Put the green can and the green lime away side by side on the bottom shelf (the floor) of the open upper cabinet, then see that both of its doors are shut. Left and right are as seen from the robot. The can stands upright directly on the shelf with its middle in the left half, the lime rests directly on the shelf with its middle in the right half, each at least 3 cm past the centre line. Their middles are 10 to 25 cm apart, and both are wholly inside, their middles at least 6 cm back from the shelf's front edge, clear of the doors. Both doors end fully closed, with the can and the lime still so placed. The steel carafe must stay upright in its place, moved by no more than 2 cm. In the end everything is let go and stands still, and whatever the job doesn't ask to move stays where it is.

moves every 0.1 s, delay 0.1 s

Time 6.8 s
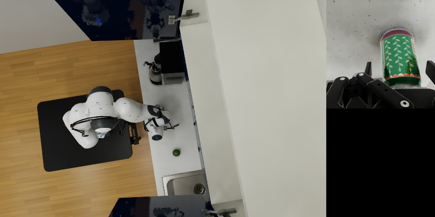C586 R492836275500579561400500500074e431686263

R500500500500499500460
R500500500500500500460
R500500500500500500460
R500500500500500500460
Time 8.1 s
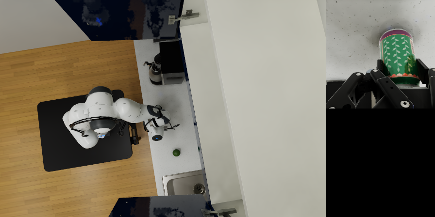C586 R492833273499580560400500498055e427683260

R499409490502504500490
R497398492503506500490
R494393497504510500490
R492393500504513500490
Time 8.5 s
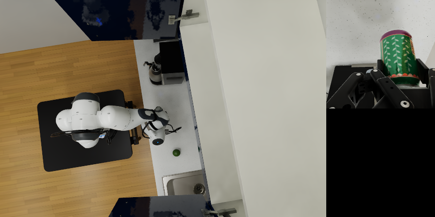C586 R493812269499581559400500499055e415673250

R490394505504516500490
R490396508504519500490
R490399510504520500490
R491401509503521499490
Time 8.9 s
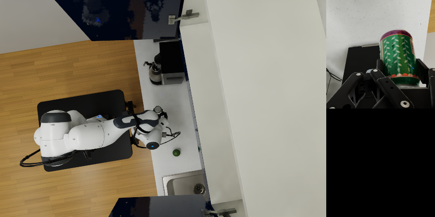C586 R493784269507580559401500512055e392663230

R493401506503522499490
R496401502502523499490
R501402499501524500490
R505403497501525501490
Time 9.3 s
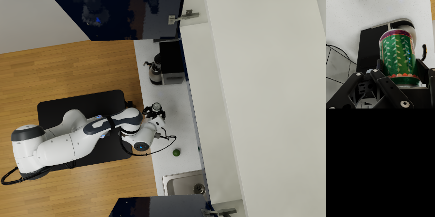C586 R492752271522579558406501534055e367665218

R510405496500526502490
R515406496500526502490
R521407494500527503490
R525409494500528503490
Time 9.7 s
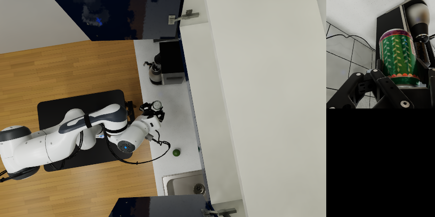C586 R495728271535577553415502553055e354668218

R530411492500529504490
R534412492500529504490
R538414492500529505490
R543417492500530505490
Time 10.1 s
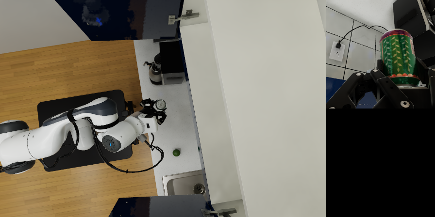C586 R501701269549576542433502574055e351667224

R546422492500529505490
R548426493500528505490
R543442494500523505490
R537455496500518505490
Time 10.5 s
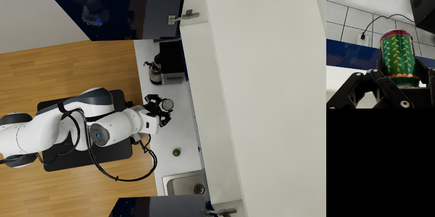C586 R509677266558577528455501589055e357665231

R529474497500512504490
R522487498500508504490
R516495499500505504490
R512498499500504503490
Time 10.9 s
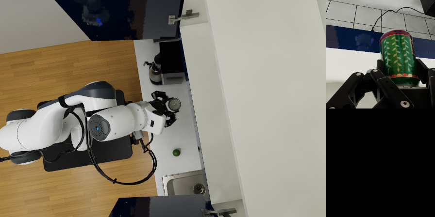C586 R515668265559577523464501593055e364663234

R510499500500503503490
R509499500500503503490
R508499500500503502490
R507499500
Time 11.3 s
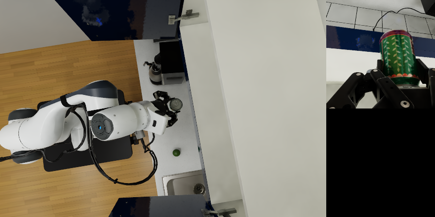C586 R516668265558578522466500594055e366663235

R504499500
R501500500
hold
R498500500
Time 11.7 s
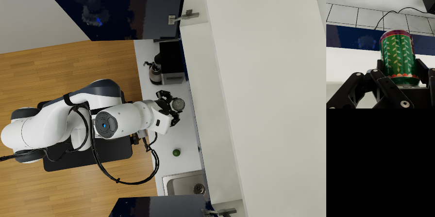C586 R518668265558579521467500594055e368662236

R498500500
R498500500
R498500500
R498500500
R498500500
R498500500
R498501500
R498501500
R498501500
R498502500
R499502500
R499502500
R499502500
hold
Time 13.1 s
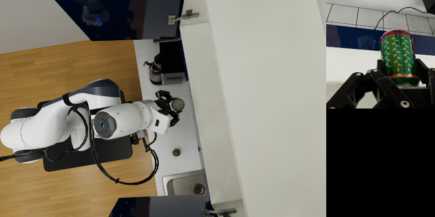C586 R517668265558579521467500594055e368662236

hold
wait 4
R513500505
R525501509
R545502516
